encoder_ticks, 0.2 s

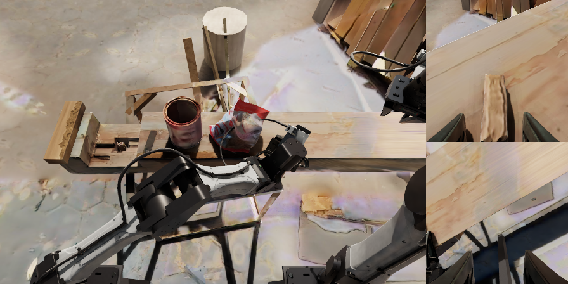R joints -23 106 107 -80 1 6, 351 -454 211, 16 -10 -98, -50 -87 0, 41. L joints -62 156 114 13 -24 -12, 386 -268 15, 75 -51 -43, -57 -82 -2, 44. Camera -10 -30 703, 50 1 -87, 0 -100 -1
1782,3256,3260,1142,2062,2122,41,1346,3822,3344,2201,1770,1917,44

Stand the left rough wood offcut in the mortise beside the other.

1782,3256,3260,1142,2062,2122,42,1346,3821,3345,2203,1771,1917,45
